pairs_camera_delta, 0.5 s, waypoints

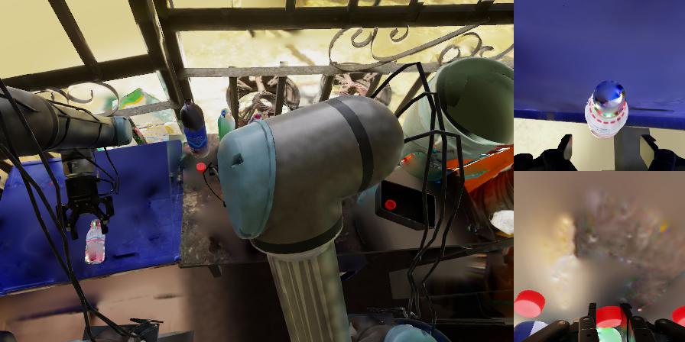R -90 -15 957, -14 -7 99, -98 16 -12, 28. L -473 183 818, 18 98 -2, 97 -17 14, 75. Camera 867, 5 -46 -89

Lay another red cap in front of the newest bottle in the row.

R: position x=+0 y=+1 z=+2 rotation rx=+0.0 ry=-0.1 rz=+0.0 grip=-28 | L: position x=-2 y=+17 z=+30 rotation rx=-1.1 ry=+0.3 rz=-0.3 grip=-1
